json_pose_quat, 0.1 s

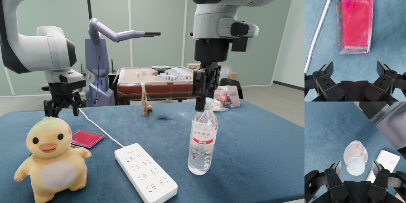R 278 -135 214, -1 0 -100, -73 69 1, 62. L 527 312 77, 0 0 -100, -87 49 0, 85. Camera -99 56 358, 93 -13 -33, -14 -99 0
{"right": {"position": [0.278, -0.135, 0.214], "rotation": [0.003, 0.395, -0.919, -0.002], "gripper": 0.062}, "left": {"position": [0.527, 0.312, 0.077], "rotation": [0.002, -0.505, 0.863, 0.000], "gripper": 0.085}}

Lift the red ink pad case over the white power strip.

{"right": {"position": [0.278, -0.135, 0.226], "rotation": [0.004, 0.394, -0.919, -0.004]}, "left": {"position": [0.528, 0.315, 0.068], "rotation": [0.001, -0.505, 0.863, 0.000]}}
